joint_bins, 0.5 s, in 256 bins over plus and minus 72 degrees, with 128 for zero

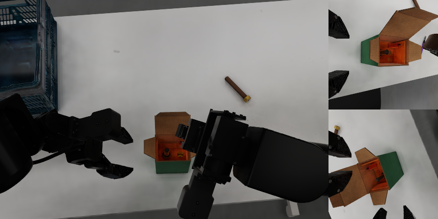R joints -46 -43 75 -126 61 10 85, 386 -72 182, 40 5 -92, 35 92 20, 24. L joints -52 52 -79 -104 22 27 -43, 383 80 98, -3 -57 -82, -100 7 -1, 60. Camera 146 19 905, 39 -4 -92, -11 -99 0

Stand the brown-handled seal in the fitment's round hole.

169 106 109 114 121 183 77 90 128 128 128 128 128 128 128 150
